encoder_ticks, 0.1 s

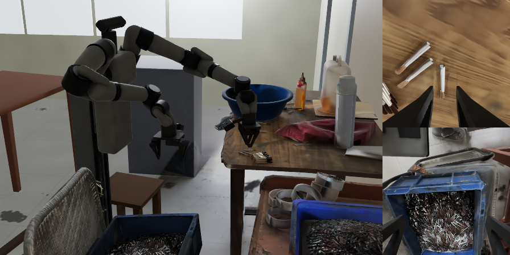R joints -55 73 -74 -142 -8 57 -58, 314 -181 40, 4 0 -100, 100 1 4, 89. L joints -63 16 -57 -56 -31 -27 -77, 557 69 33, 3 3 -100, -55 84 1, 25. Camera 891 -1605 719, -31 89 -34, 94 33 0
1422,2877,1208,434,1961,2699,1389,89,1330,2226,1400,1413,1691,1742,1173,25

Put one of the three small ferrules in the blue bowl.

1422,2877,1208,434,1961,2699,1389,89,1346,2207,1408,1437,1667,1733,1186,25
